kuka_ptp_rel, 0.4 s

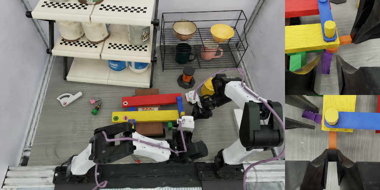R joints -1 89 55 -63 -44 -96, 233 -210 79, -7 71 -71, 100 7 -3, 14. L joints -86 124 77 2 -72 -46, 188 -149 79, 96 -15 -24, -14 -99 5, 25. Camera -193 21 953, 53 0 -85, -2 -100 -1

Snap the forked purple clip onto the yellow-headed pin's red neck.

R: PTP_REL {A1 0.26, A2 -0.39, A3 -0.21, A4 -0.14, A5 0.47, A6 0.31}
R: GRIP(0.5)
L: PTP_REL {A1 0.00, A2 0.07, A3 0.17, A4 -0.38, A5 -0.10, A6 -0.16}
L: GRIP(24.7)
